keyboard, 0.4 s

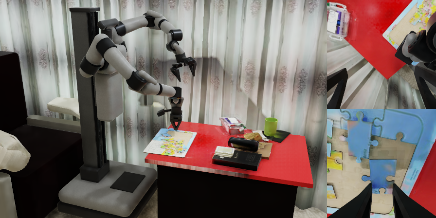R 73 787 1839, 0 100 0, 10 0 100, 26. L 129 489 1861, 29 95 -12, -87 21 -44, 89. Camera 830, 0 34 94, 100 0 0

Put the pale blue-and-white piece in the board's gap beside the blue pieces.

R> a18 f21 w14 e2 x4
